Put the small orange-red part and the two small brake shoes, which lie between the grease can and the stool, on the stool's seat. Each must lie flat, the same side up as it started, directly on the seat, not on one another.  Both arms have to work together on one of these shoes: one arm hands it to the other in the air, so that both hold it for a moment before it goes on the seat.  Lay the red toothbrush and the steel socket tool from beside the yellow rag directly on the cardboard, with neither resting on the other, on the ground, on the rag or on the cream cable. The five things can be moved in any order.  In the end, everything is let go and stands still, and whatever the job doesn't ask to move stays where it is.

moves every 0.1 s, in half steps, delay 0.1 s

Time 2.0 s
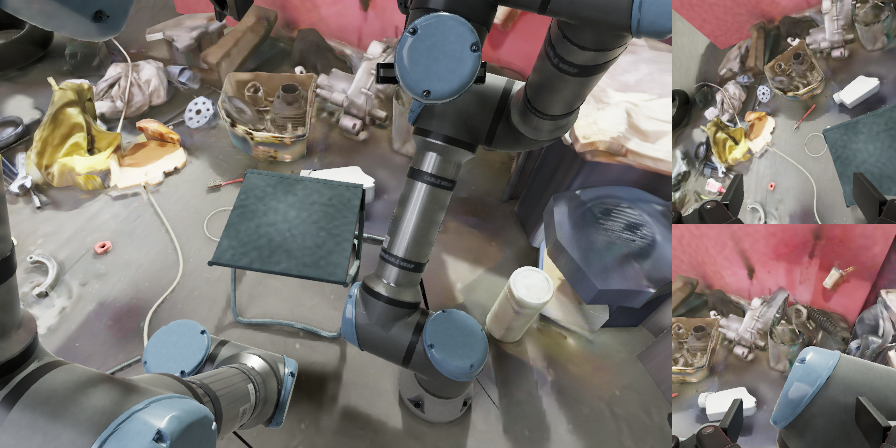C551 R538604408517558580599489487088 L462560381483576563582546466087

L438362372533526504500
L415358372537528502500
L393358377540530497500
L375364394540530492500
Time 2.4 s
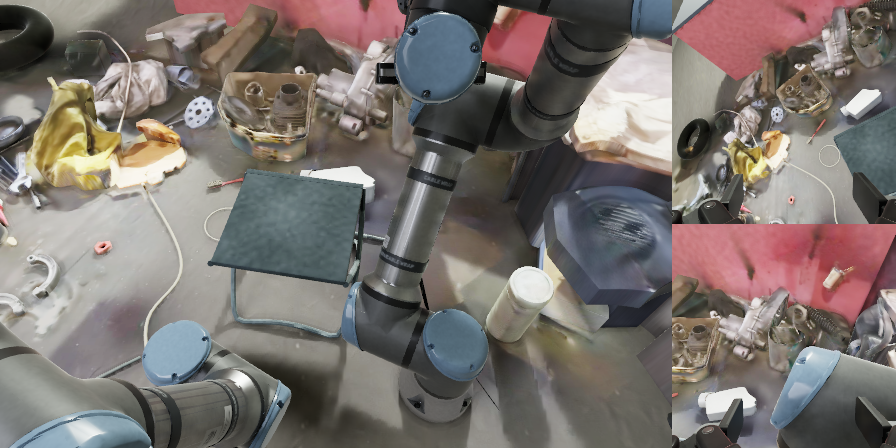C551 R538604408517558580599489487088 L455543365489566574576553464087

L363376414538530488500
L358390437536528487500
L358406459533528485500
L363422478529526483500
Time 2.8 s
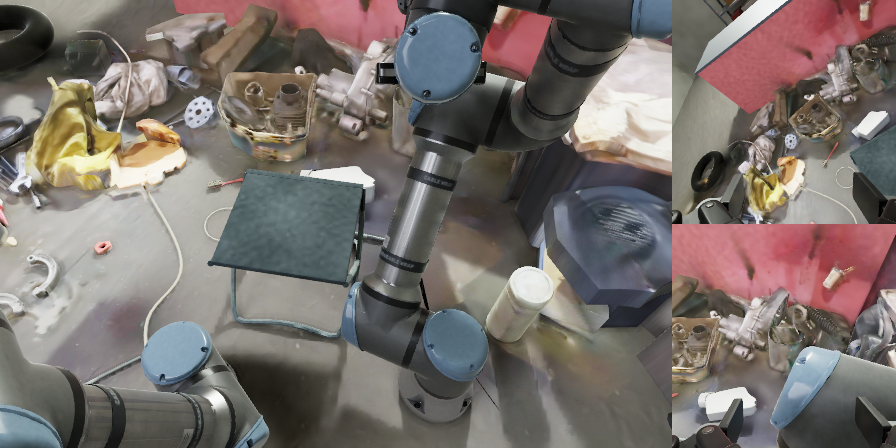C551 R538604408517558580599489487088 L440527353501553585574556463087

L374436494525522483500
L388448506521520482500
L406460515517516485500
L427470516513514487500
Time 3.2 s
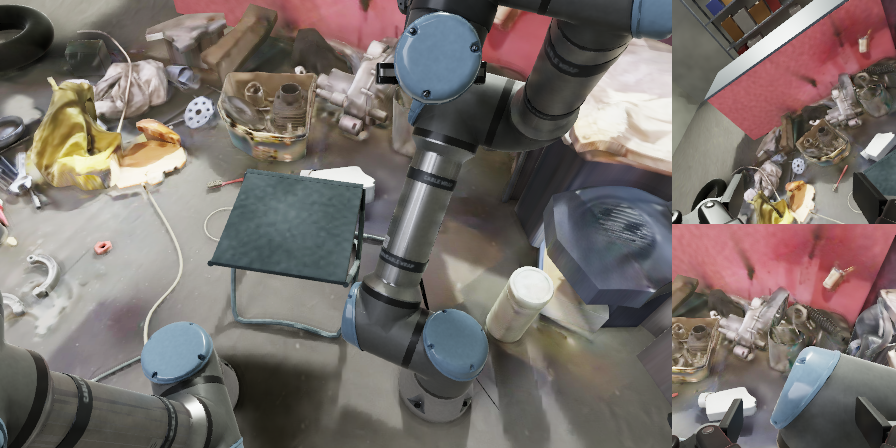C551 R538604408517558580599489487088 L424519351513543589574555462087

L447480514510510492500
L468488510506506494500
L482492506
L491496504
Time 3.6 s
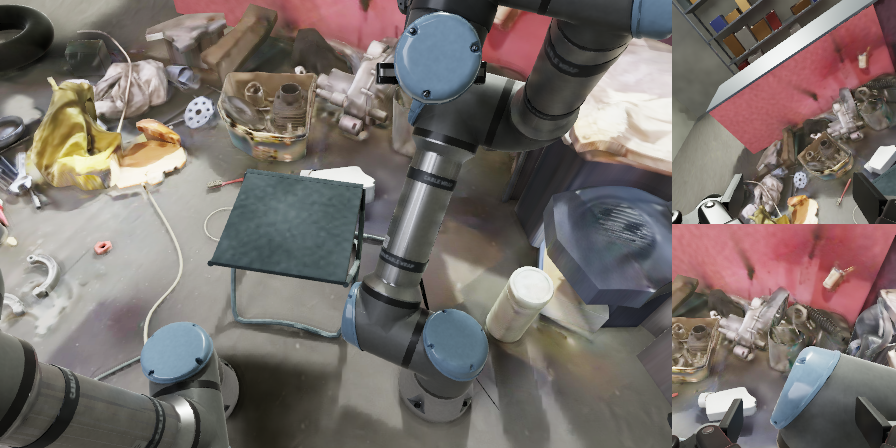C551 R538604408517558580599489487088 L417516353519538590575554461087

L496498502
hold
hold
hold
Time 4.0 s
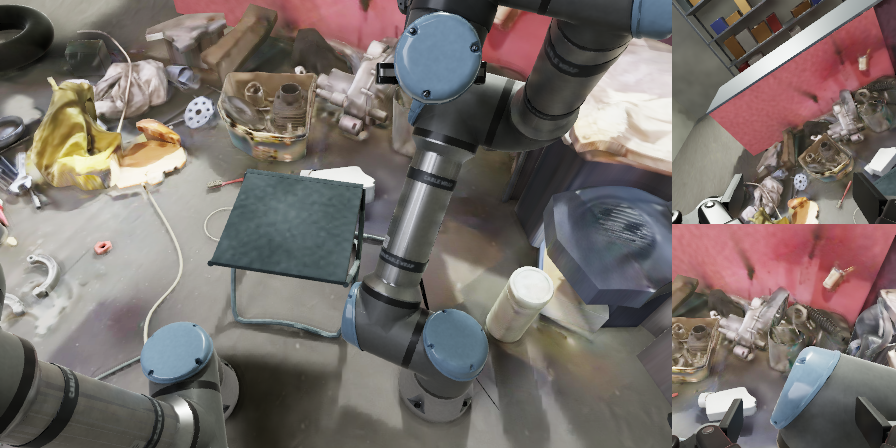C551 R538604408517558580599489487088 L416516353520538590575554461087

hold
L498494503501500498500
L491476511507500493500
L476450523513502482500
L458420537522502469500
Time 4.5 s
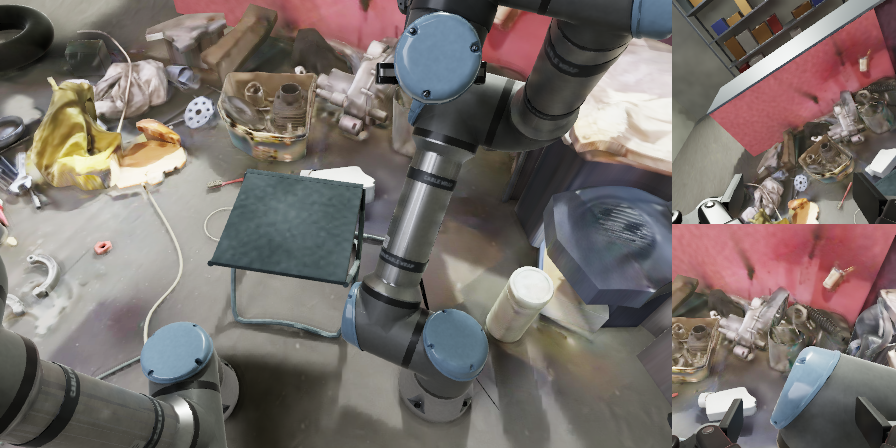C551 R538604408517558580599489487088 L416515354520537591575553462087

L434392553528502456500
L407370569532502442500
L377362588533500429500
L347366612527496418500
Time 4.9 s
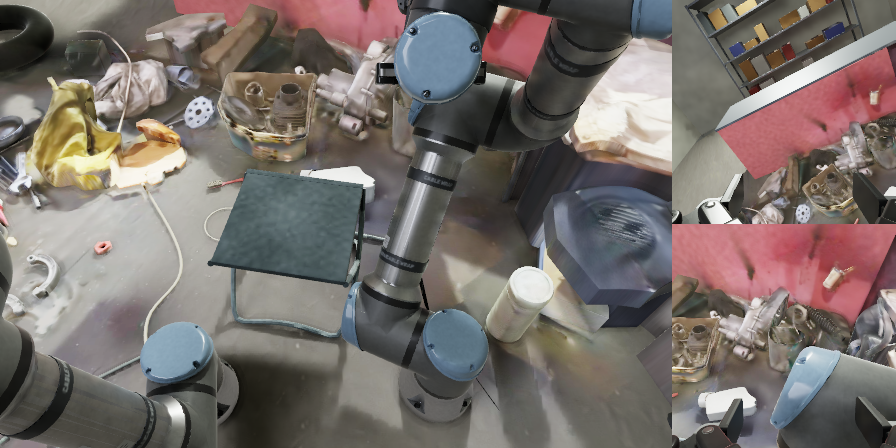C551 R538604408517558580599489487088 L409503360526523594583544466087

L322386639518494407500
L304418668506490400500
L345452639499494422500
L345490662487492419500
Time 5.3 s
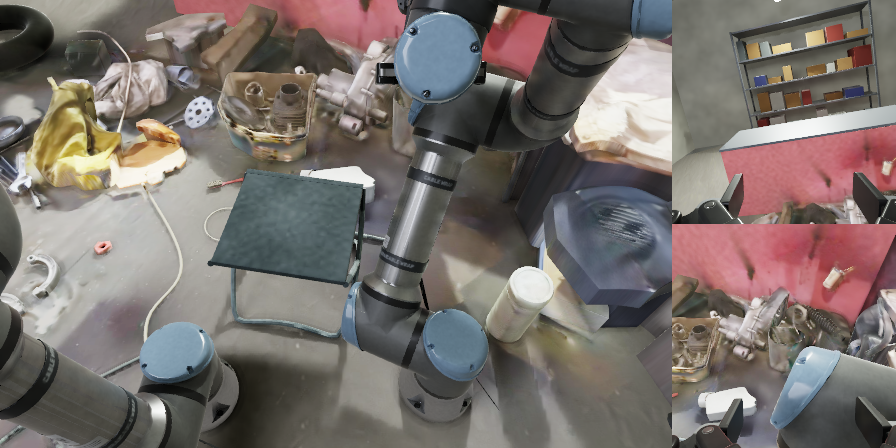C551 R538604408517558580599489487088 L389487374529503596595514471087

L350534687473492419500
L356578719458492412500
L392576680462494432500
L414616694450496433500
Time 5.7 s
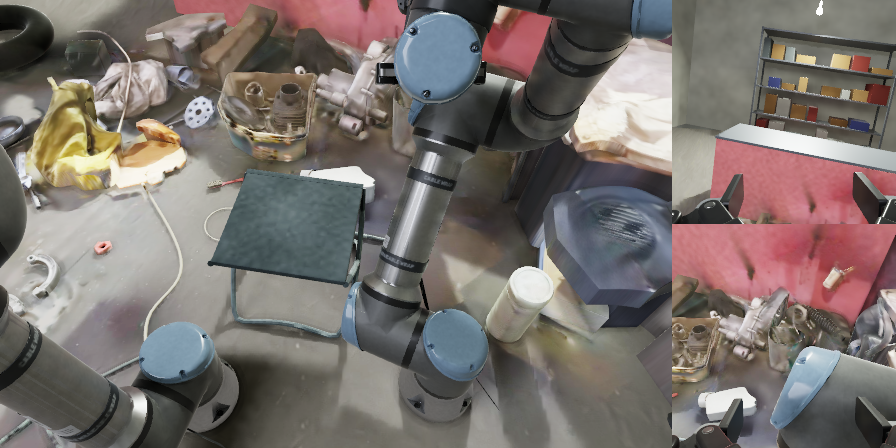C551 R538604408517558580599489487088 L370488396526501596594479475087

L447650698439498439500
L468628654449500454500
L490658659440502456500
L515678651434506461500
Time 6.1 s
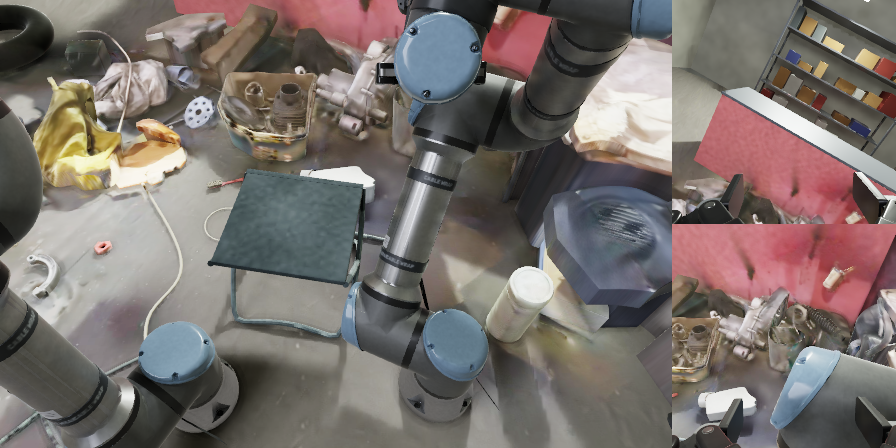C551 R538604408517558580599489487088 L362503418527515595585451484087

L534698646428508464500
L553702630425510470500
L564690606429512477500
L563660577440510484500
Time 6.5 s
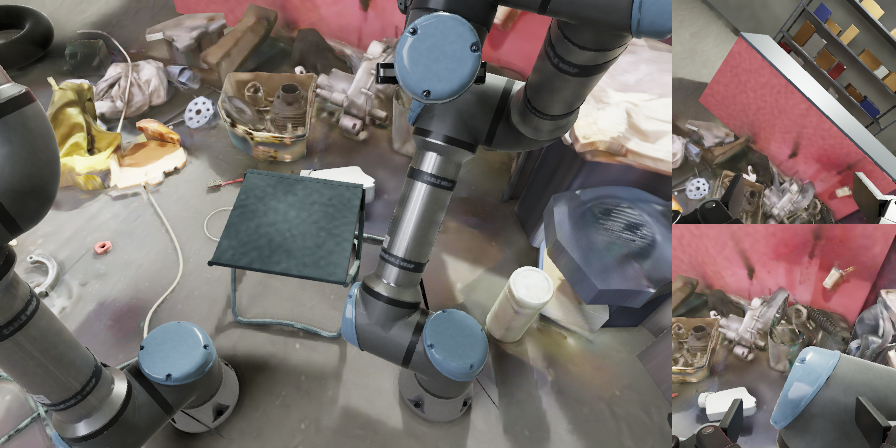C551 R538604408517558580599489487088 L365525436534536587576435498087

L552620549454510490500
L534578528471506494500
L522544514483504497500
L510524506491502499500
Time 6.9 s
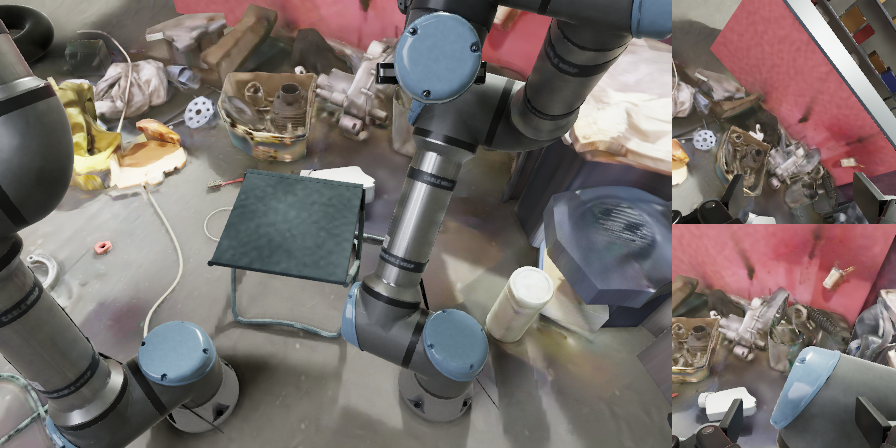C551 R538604408517558580599489487088 L371541444539552576573432509087

L505510503
L502506501
hold
hold
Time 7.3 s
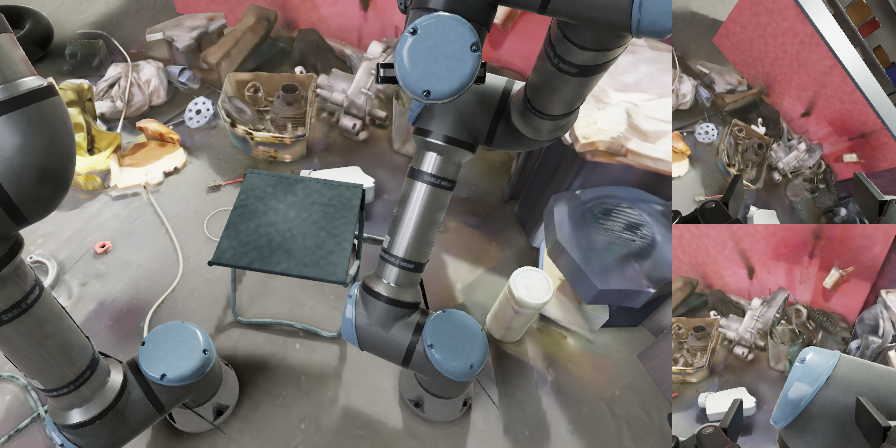C551 R538604408517558580599489487088 L372543444540553575573432510087

hold
L497508508
L494526525498504503500
L487556551496510510500
L484592582494518517500
L482636616490526527500
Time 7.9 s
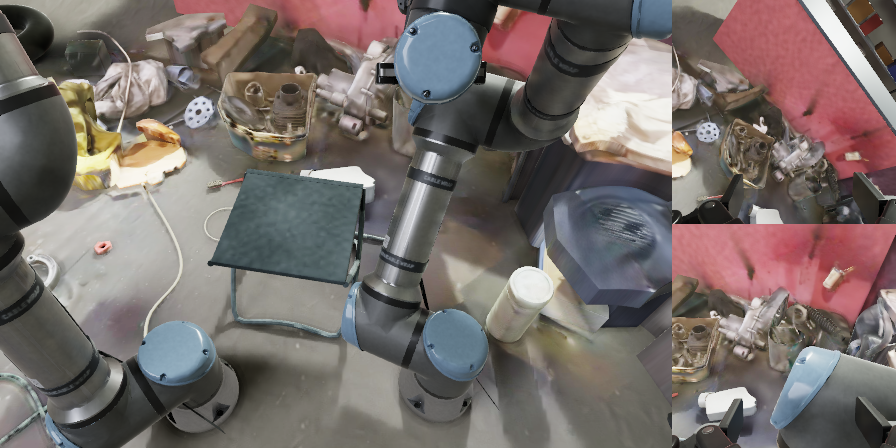C551 R538604408517558580599489487088 L371546447540555573574433510087

L486682647486534534500
L494730673485542540500
L500690639487534532500
L516722649487540536500
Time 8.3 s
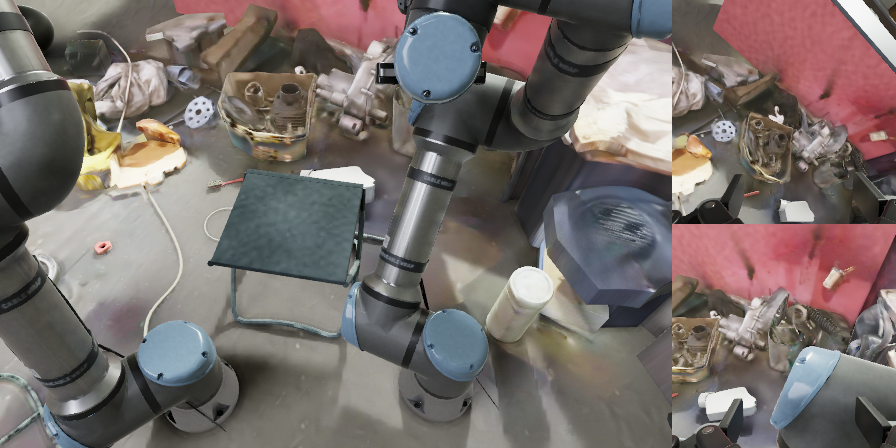C551 R538604408517558580599489487088 L369566463541563565582443503087

L534758653485548543500
L533714622488538535500
L552758629486548541500
L542694592488536530500
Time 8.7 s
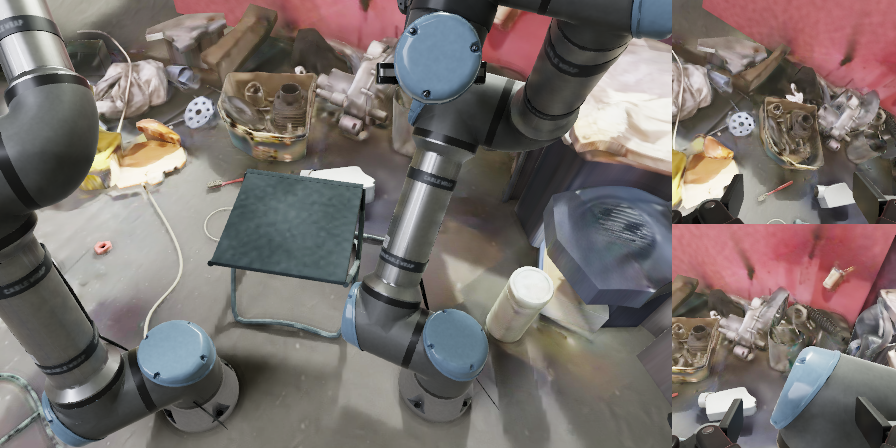C551 R538604408517558580599489487088 L372593480541573554590457490087

L564744599487548536500
L552688572489536529500
L577746576487550536500
L562690555492538528500
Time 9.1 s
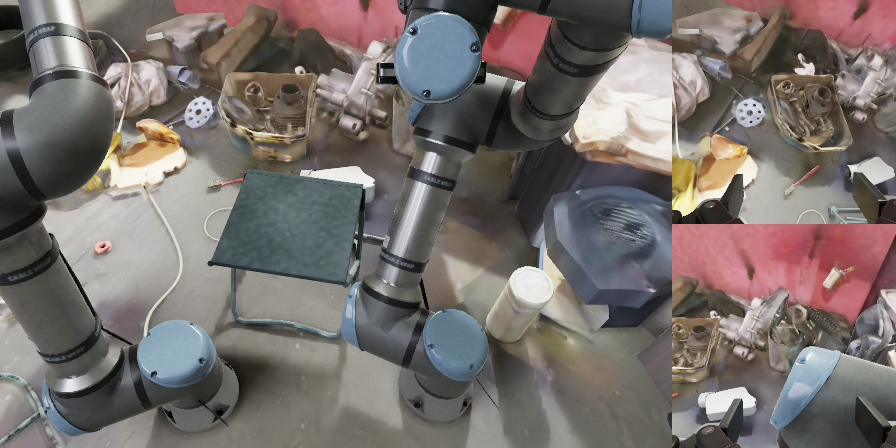C551 R538604408517558580599489487088 L378619492538582543592469476087

L587748554489552536500
L568692538492540528500
L591744531488554535500
L571688518490542527500
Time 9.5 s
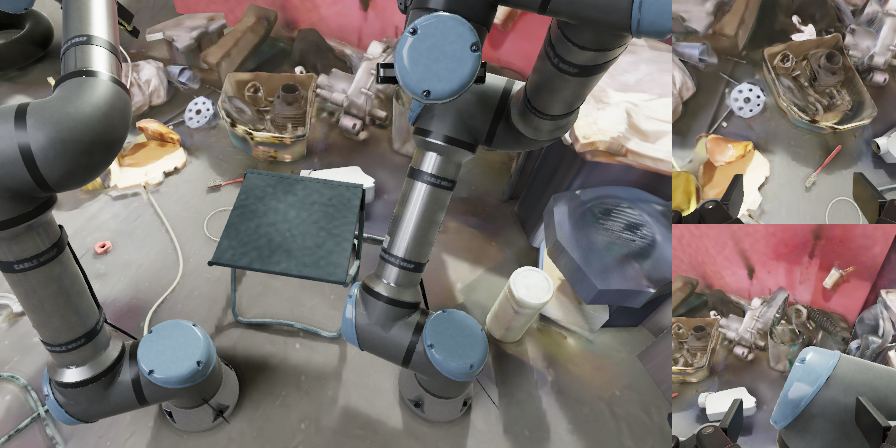C551 R538604408517558580599489487088 L387645498534588533590480460087

L593736506488556535500
L609772488487566539500
L591724486489554533500
L599746465487562536500
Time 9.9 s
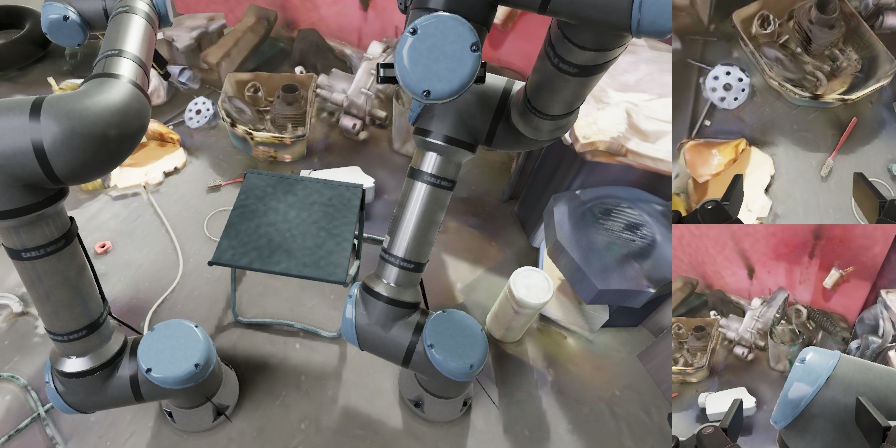C551 R538604408517558580599489487088 L398673500527594522581490442087

L600750445486566538500
L578698450488554530500
L578702435488558530500
L573692425488558530500
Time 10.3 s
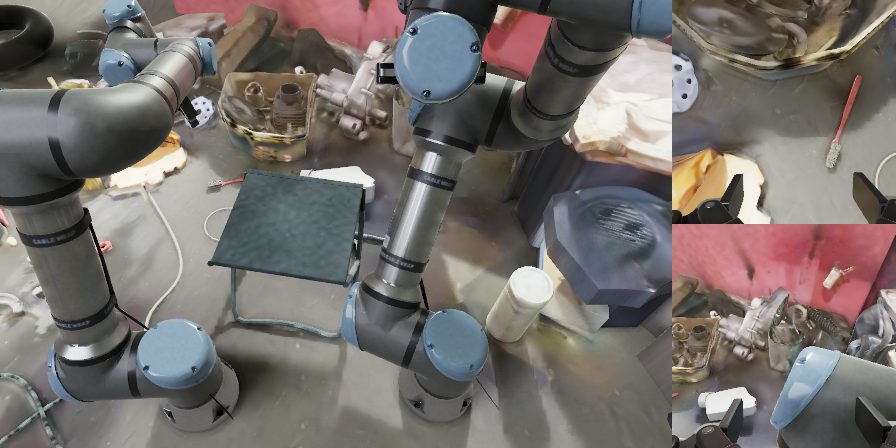C551 R538604408517558580599489487088 L410701495517598511564497423087

L569688416488560530500
L561672413489556529500
L547642421490548524500
L532604437491536518500
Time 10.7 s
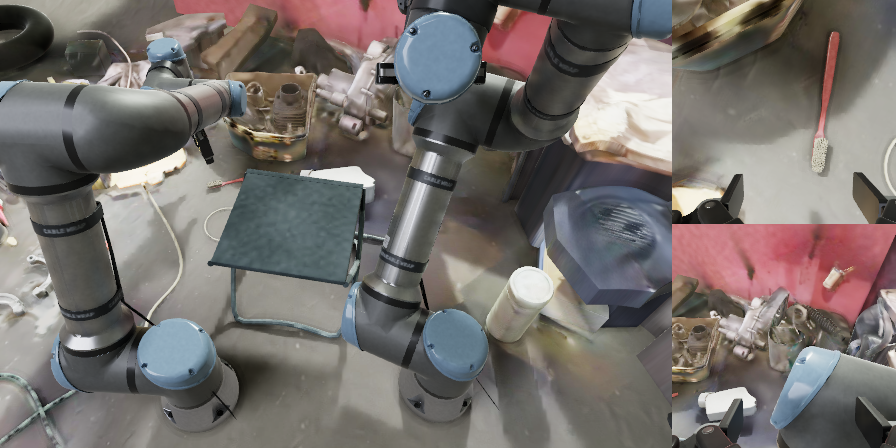C551 R538604408517558580599489487088 L418723486506600503544500410087

L519566458494524513500
L510538476496514507500
L506520487498508503500
L503510495
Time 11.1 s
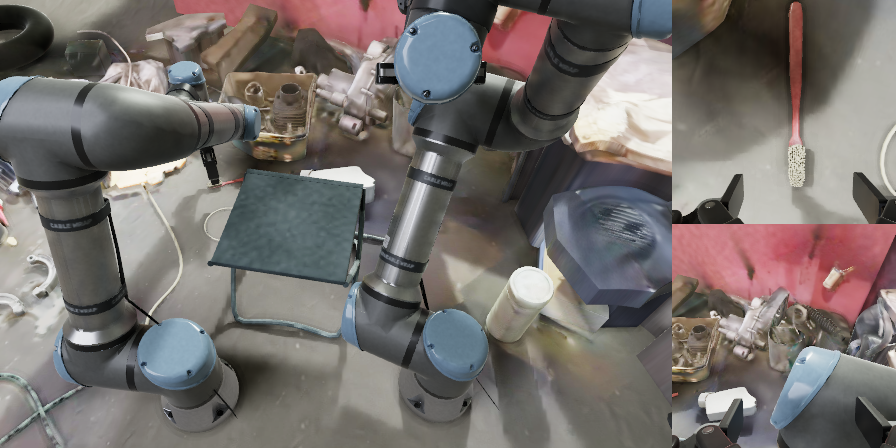C551 R538604408517558580599489487088 L421733480500600500533500406087

L502506497
hold
hold
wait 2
L500506500500500500465
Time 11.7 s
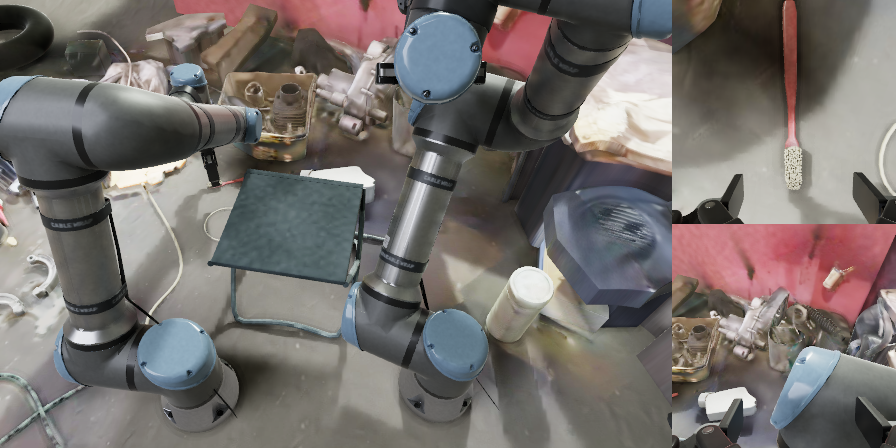C551 R538604408517558580599489487088 L422734479500600500532500405087

L499512502500498500465
L499518502500498500465
L501520503
L499518502500498500475
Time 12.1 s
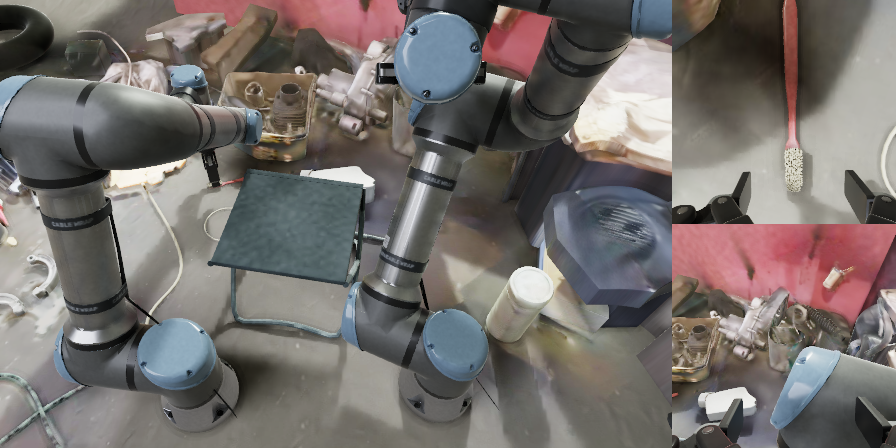C551 R538604408517558580599489487088 L422735479500600500532500405070

L499518502500498500475
L499516502500498500486
L499514502500498500486
L500514500500498500486
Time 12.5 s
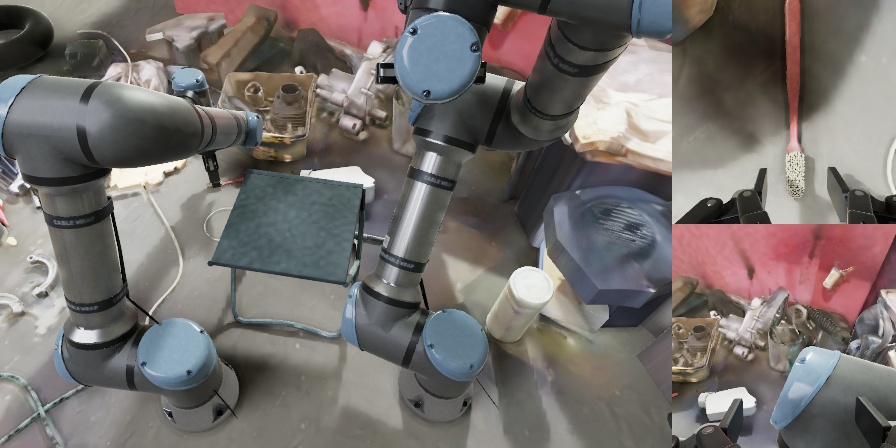C551 R538604408517558580599489487088 L422737479500600500533500406048

L500512500500498500494
L500512500
L500510500
L499508502
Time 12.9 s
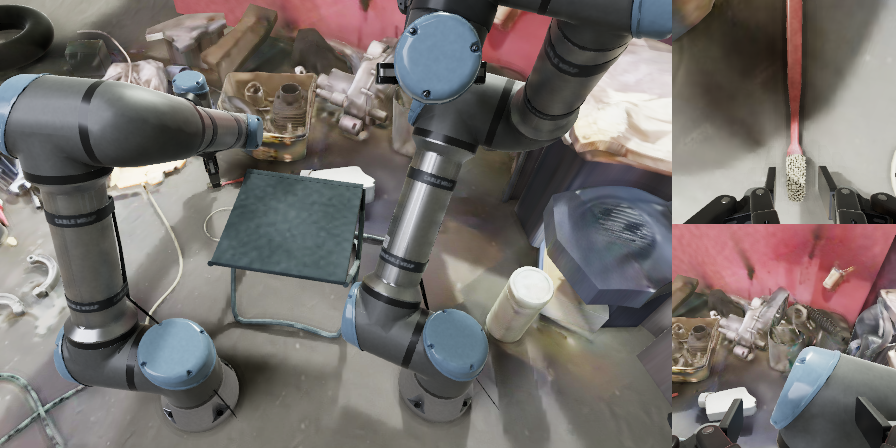C551 R538604408517558580599489487088 L422739479500600500533500406038

L499508502
L499508502
L500508500
L500508500
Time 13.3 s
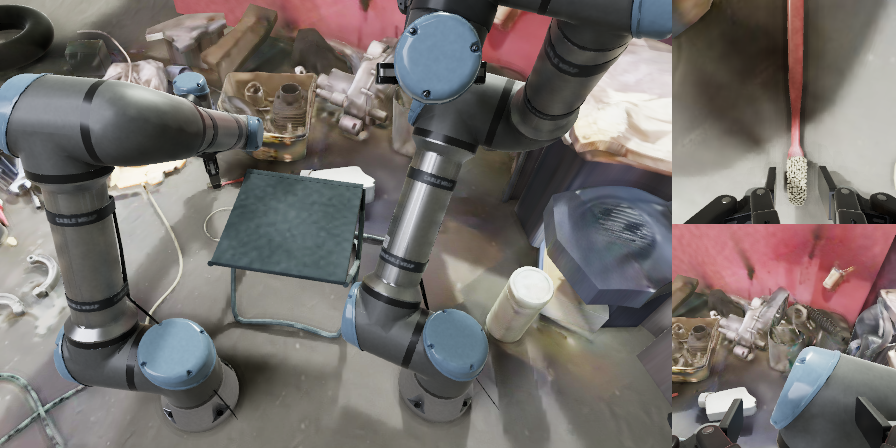C551 R538604408517558580599489487088 L422740480500600500534500406037

L500508500
L500508500
L500508500
L500508500
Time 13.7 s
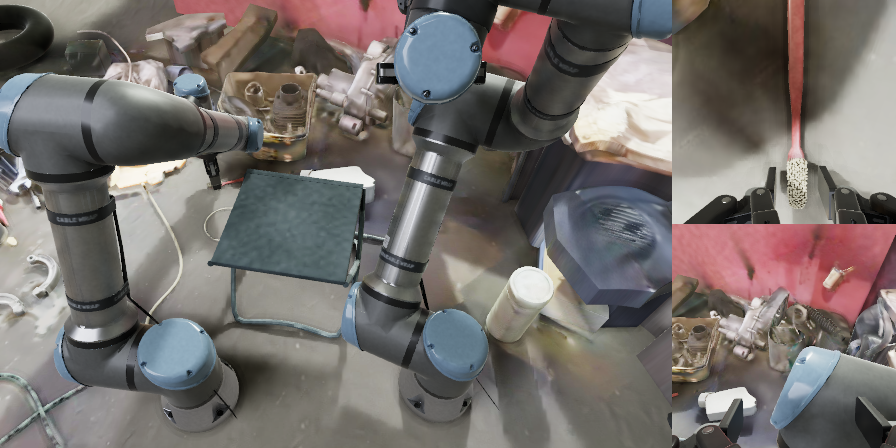C551 R538604408517558580599489487088 L422741480500600500534500406037

L500508500
L500506500500500500462
L500504500500500500462
L500502500500500500462
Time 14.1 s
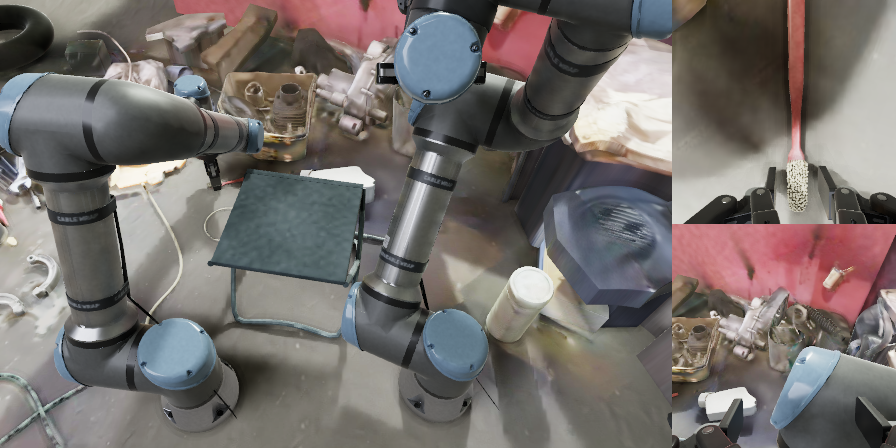C551 R538604408517558580599489487088 L422741480500600500534500406037

hold
L500502500500500500473
L500502500500500500483
L500500500500500500483
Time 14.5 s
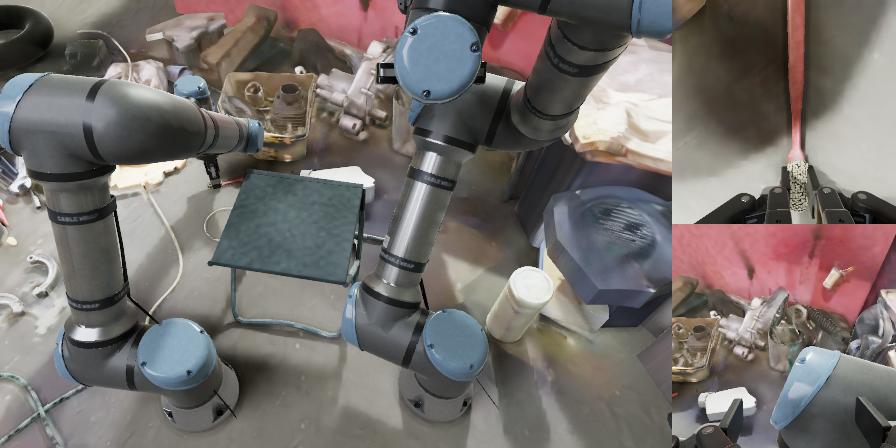C551 R538604408517558580599489487088 L422742480500600500534500406017

L500500500500500500483
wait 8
L456480506500488500490
L374438509500466500490
L329414509500456500490
L349420507502460501490
L391440505502472501490
L437464503502484501490
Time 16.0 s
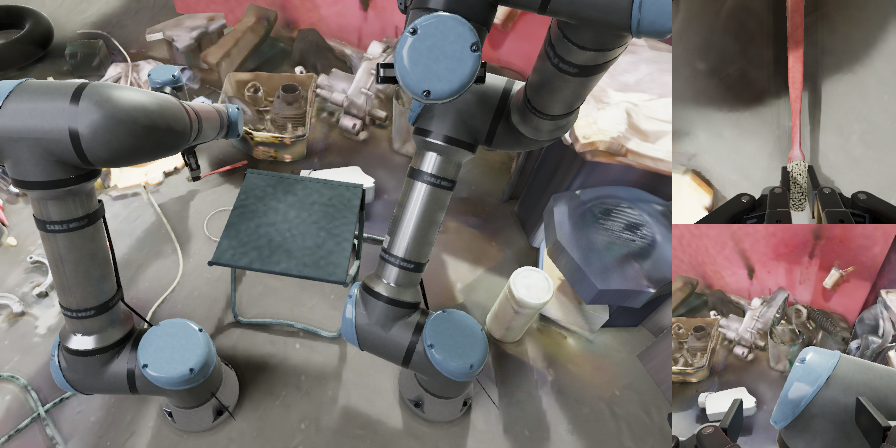C551 R538604408517558580599489487088 L406735480500600499547499411017

L468480502502492501490
L485488502
L492492502
L496492502
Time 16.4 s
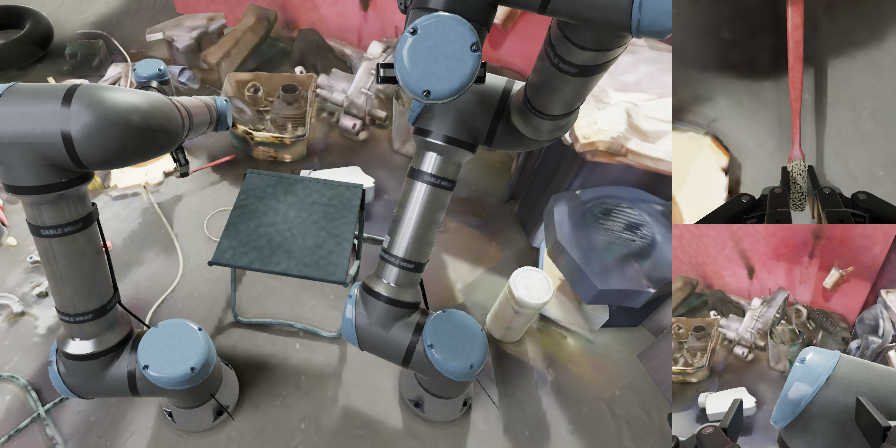C551 R538604408517558580599489487088 L401732480500600499551500414017

L496494502
L498494503
L499496502
L499496502
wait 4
L458498511501496498490
L358502524501486498490
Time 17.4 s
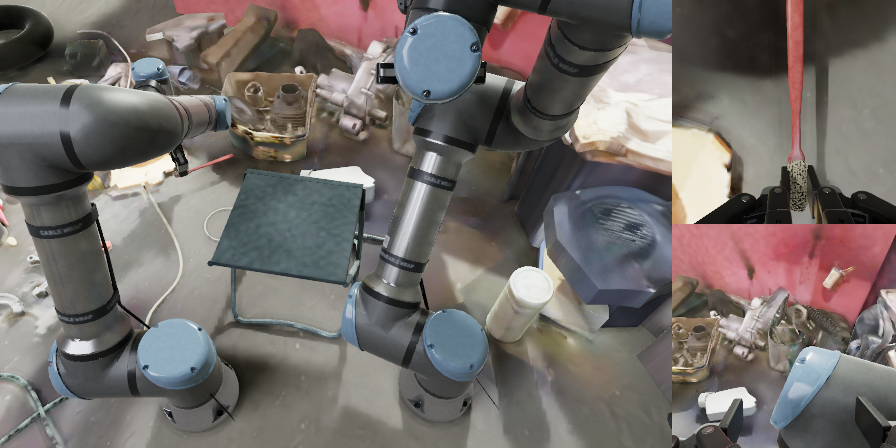C551 R538604408517558580599489487088 L400731481499600500551500414017

L258508528498480499490
L278512524498482499490
L281514512498482499490
L350512503498488499490
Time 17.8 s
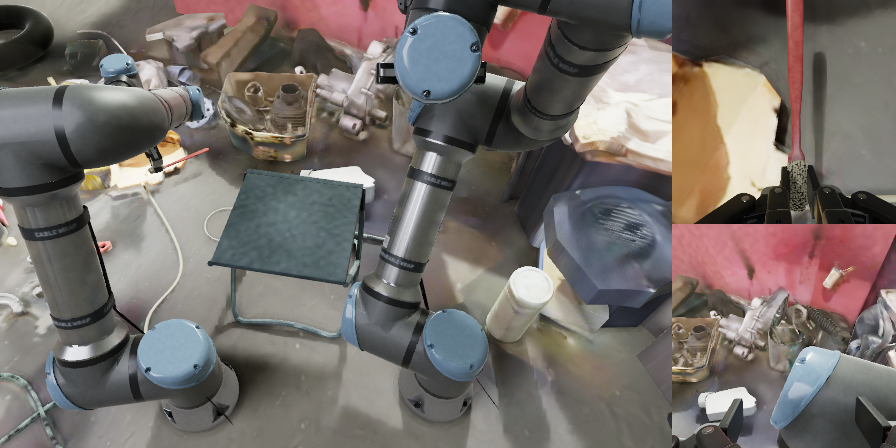C551 R538604408517558580599489487088 L379731484500600500557500418017

L404510499500492500490
L447508498
L475506499
L488506500
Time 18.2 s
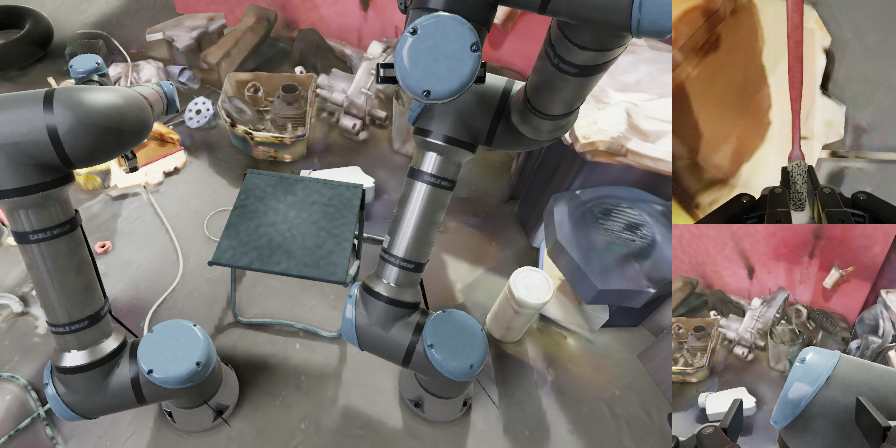C551 R538604408517558580599489487088 L365732484500600500560500420017

L494504501
L497504501
hold
hold
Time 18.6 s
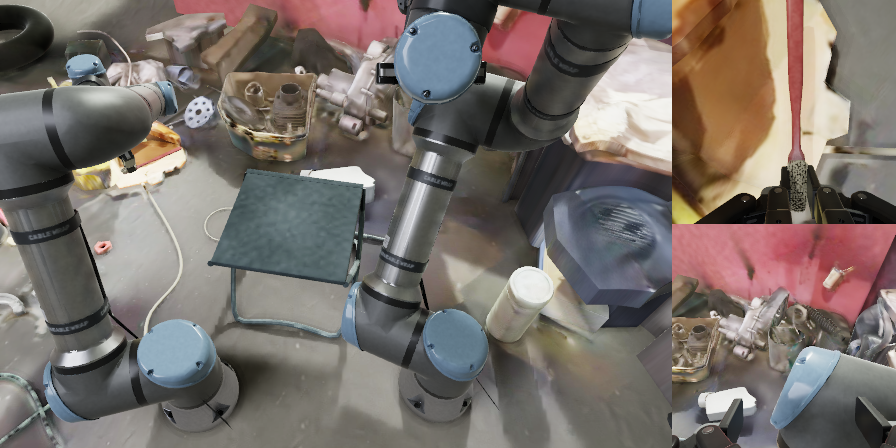C551 R538604408517558580599489487088 L363732484500600500560500420017

L503504499
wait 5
L503506499
L503508499
L503508502
L503510502
L503508502
L503508502
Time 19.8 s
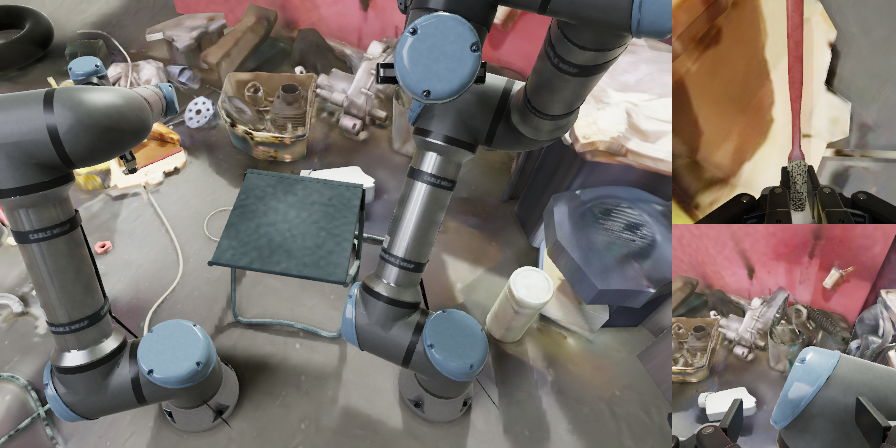C551 R538604408517558580599489487088 L364733484500600500560500420017

L503508502
L503506502
L502506501
L502506501
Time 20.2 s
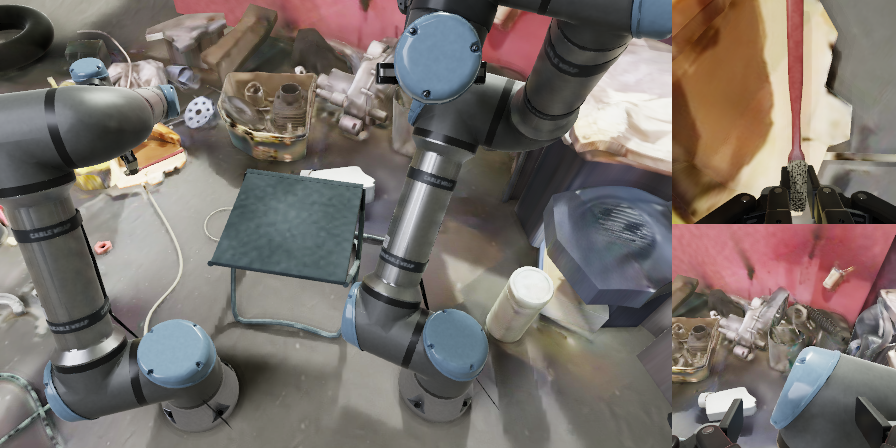C551 R538604408517558580599489487088 L364734484500600500560500420017

L502506501
L502506501
L502506501
L500508500
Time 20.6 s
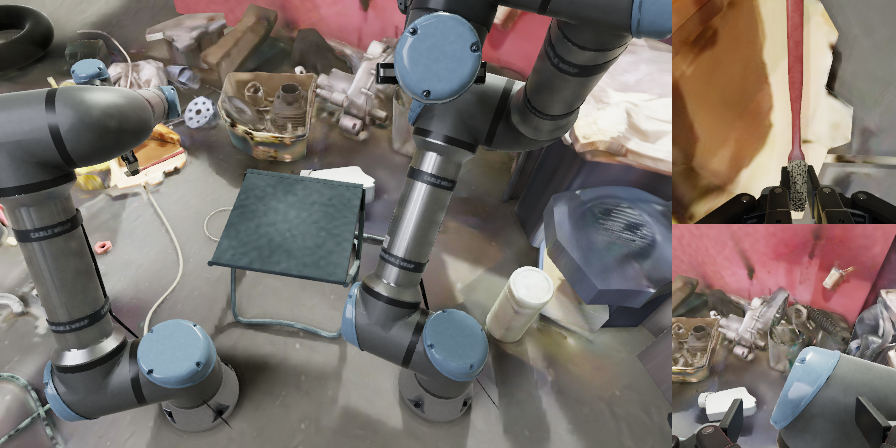C551 R538604408517558580599489487088 L365735485500600500560500420017

L500506500
L500506500
L500506500
L499504502500500500519
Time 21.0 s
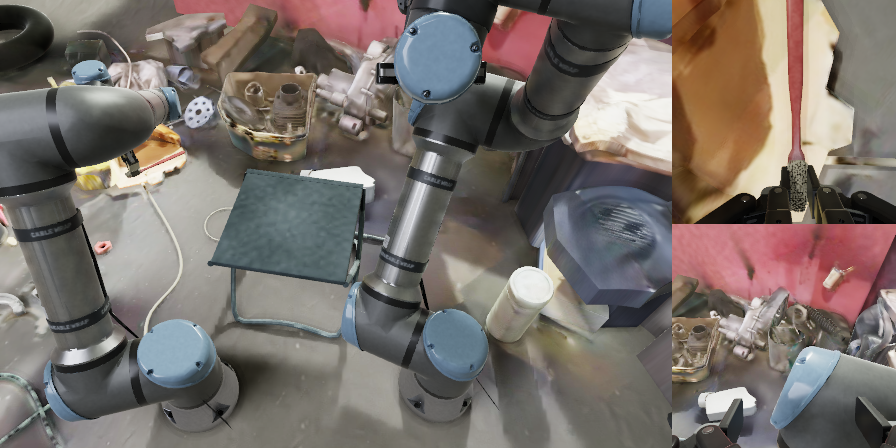C551 R538604408517558580599489487088 L365736485500600500560500420017

L499502502500500500519
L499502502500500500519
L499500502500500500519
L499500502500500500517
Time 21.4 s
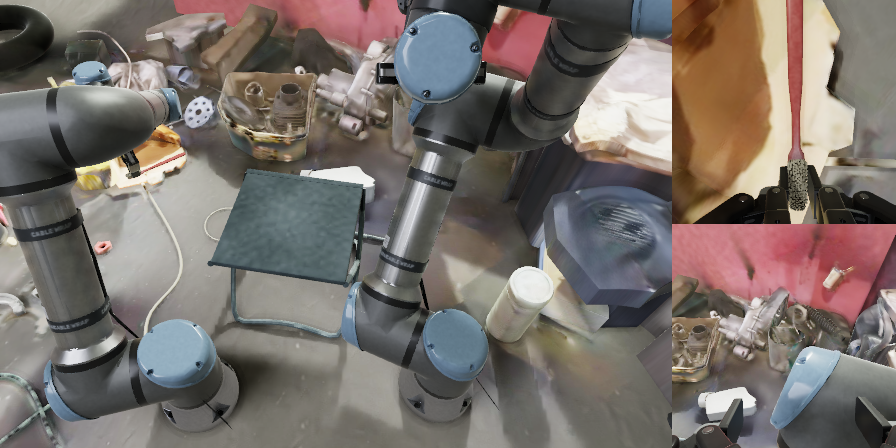C551 R538604408517558580599489487088 L365737484500600500560500420027

hold
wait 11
L483468497500486500500
L446400488500456500500
L411330473500426500500
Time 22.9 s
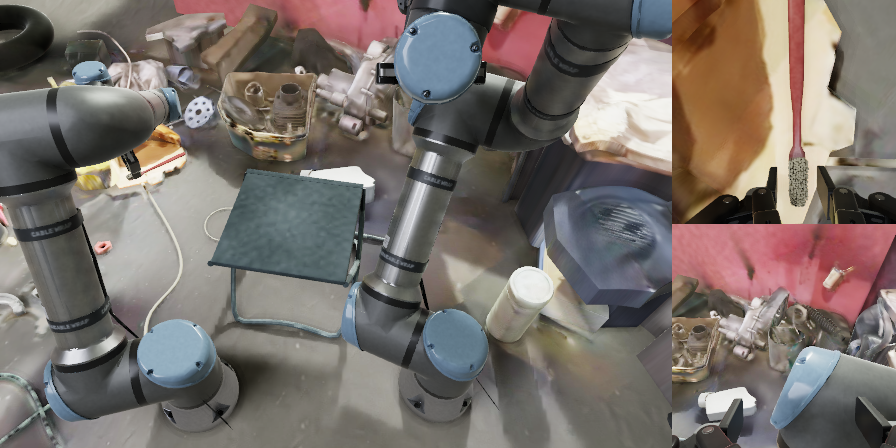C551 R538604408517558580599489487088 L364736485500600500561500421036

L403308466502420501500
L423344469502434501500
L448394477502456501500
L473440486500476500500
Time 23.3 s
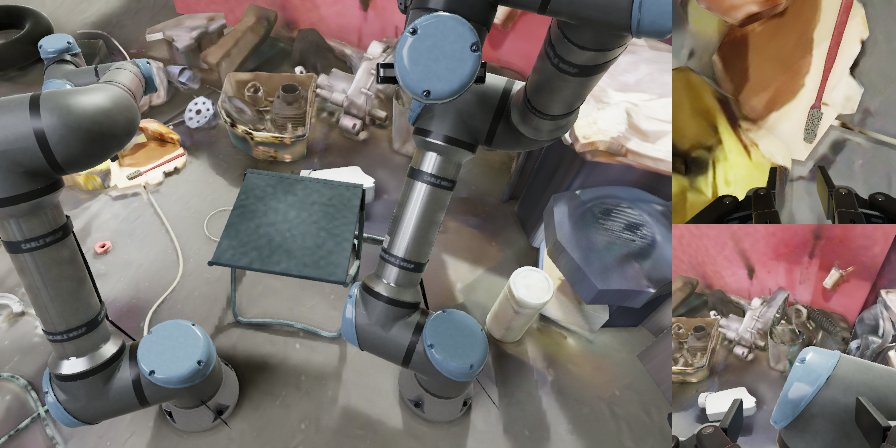C551 R538604408517558580599489487088 L354717481500600500581500442036

L487468494500488500500
L495482497
L497490498
L498492499
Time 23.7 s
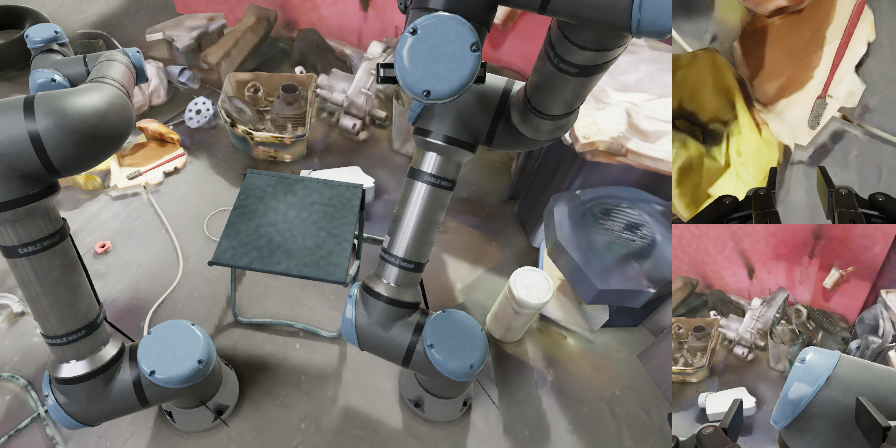C551 R538604408517558580599489487088 L352712480500600499585500448036

L499494502
L499496502
L499496502
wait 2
L486498496500494500500
L453500485500476500500
L406506465500450500500
L354512442500422500500
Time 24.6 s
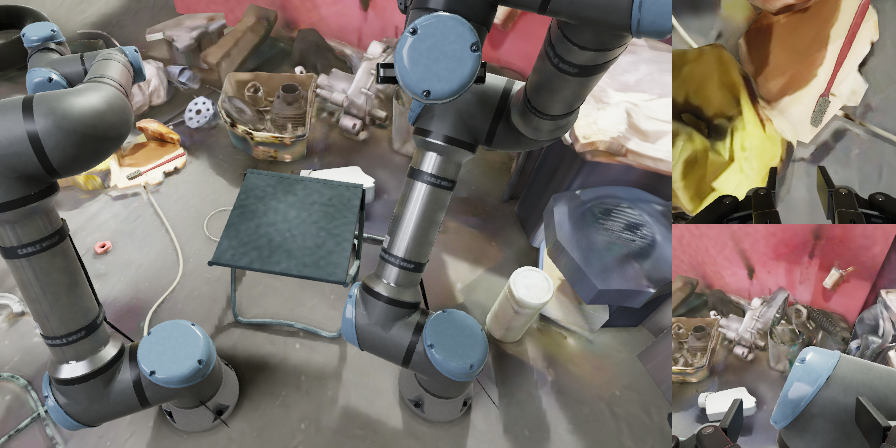C551 R538604408517558580599489487088 L349711480500600500587500451036

L315518418500400500500
L290522398500386500500
L288522387500384500500
L307522389500392500500
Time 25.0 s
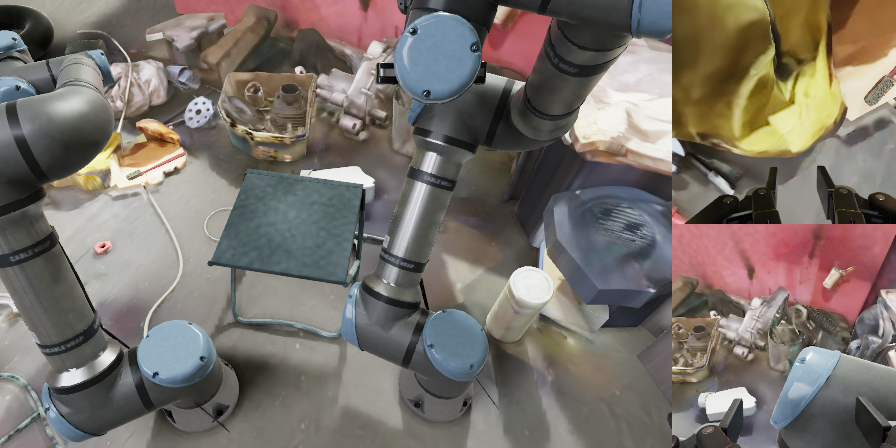C551 R538604408517558580599489487088 L329713471500600500599500487036

L348518408500416500500
L399514435500442500500
L442508461500466500500
L471506479500482500500
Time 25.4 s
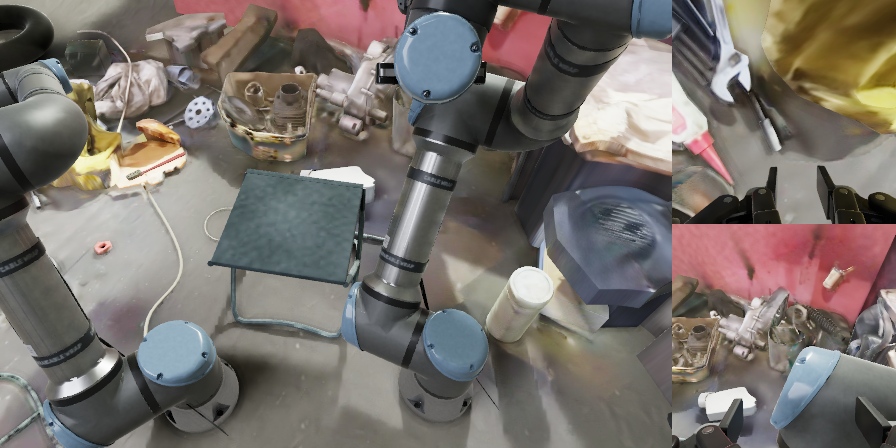C551 R538604408517558580599489487088 L310715460500600500597500524036

L487504490500492500500
L493502496
L497502498
hold
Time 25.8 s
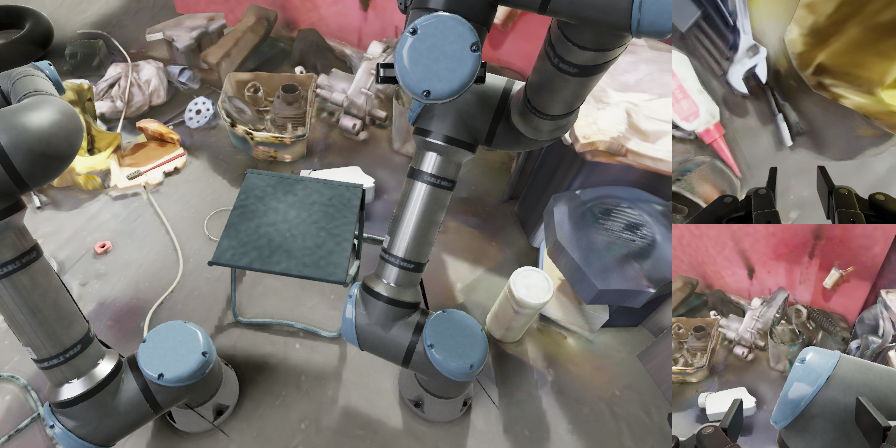C551 R538604408517558580599489487088 L307715458500600500596500530036

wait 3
L498512503500494500500
L491540511500478500500
L482572517500458500500
L476602523500442500500
L474616524500434500500
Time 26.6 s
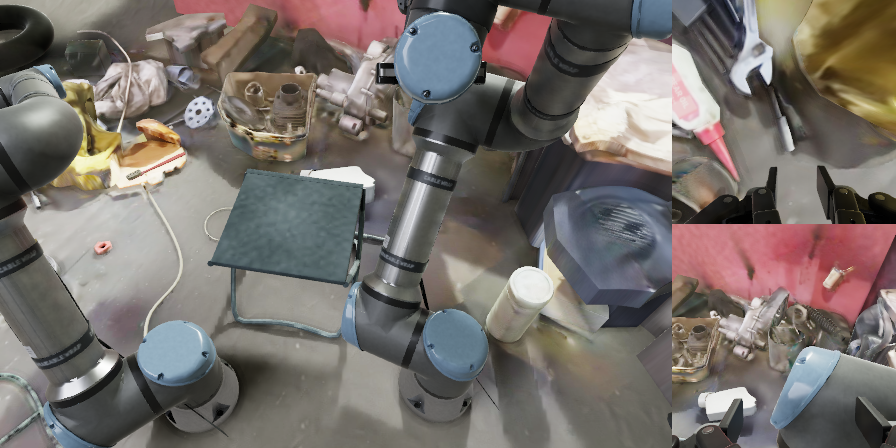C551 R538604408517558580599489487088 L306719459500600500593500537036

L476604520500442500500
L484576514500458500500
L490546508500474500500
L495524504500486500500
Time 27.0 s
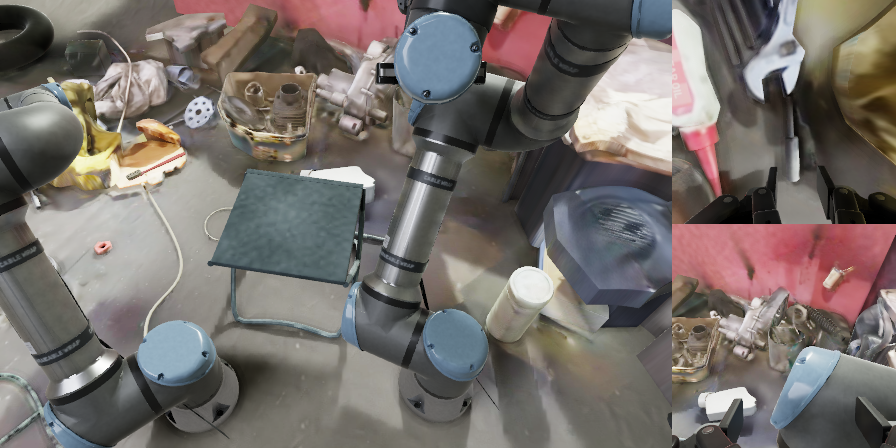C551 R538604408517558580599489487088 L303731461500600500581500558036

L497512501501494498500
L499506502
hold
hold
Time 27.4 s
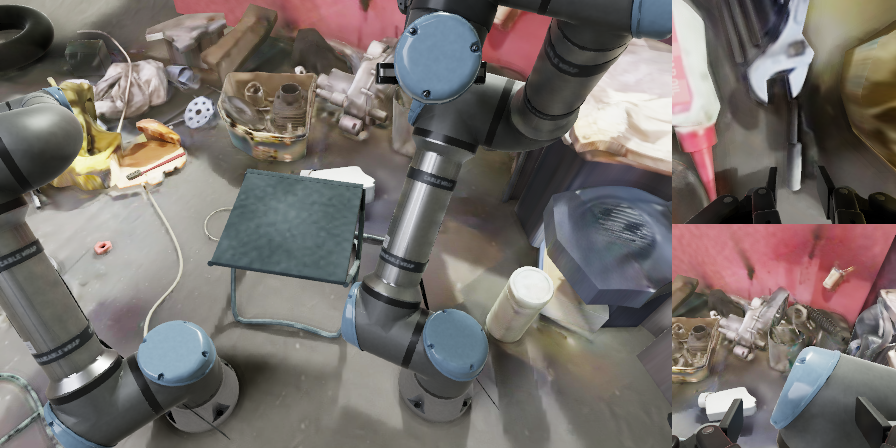C551 R538604408517558580599489487088 L303734461500600500579500561036

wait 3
L500506500
L501512498
L501516498
L501520498499498502500
L501520498
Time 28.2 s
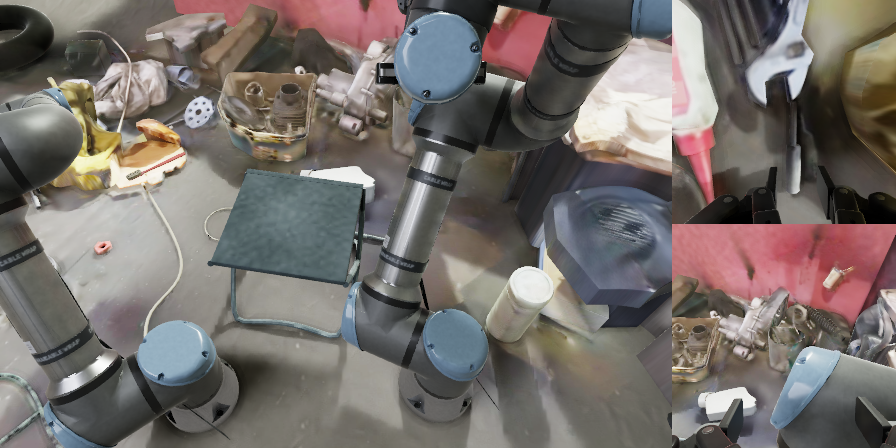C551 R538604408517558580599489487088 L303734462500600500579499561036

L501520498
L503518499
L503518499
L503516499
